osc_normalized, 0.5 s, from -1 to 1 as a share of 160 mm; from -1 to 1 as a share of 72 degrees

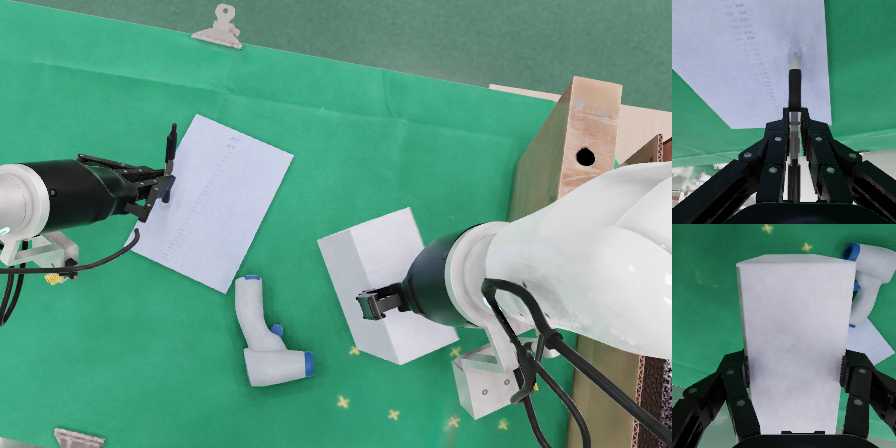R 444 -98 203, 13 23 -97, -57 81 12, 62. L 552 217 64, 48 -27 -83, 42 91 -5, 10. Camera 283 -66 895, 29 6 -95, 21 -98 0

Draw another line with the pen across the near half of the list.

[-0.327, -0.080, 0.034, 0.323, 0.057, -0.086, 0.56, -0.014, -0.083, -0.034, 0.000, 0.000, 0.000, 1.00]
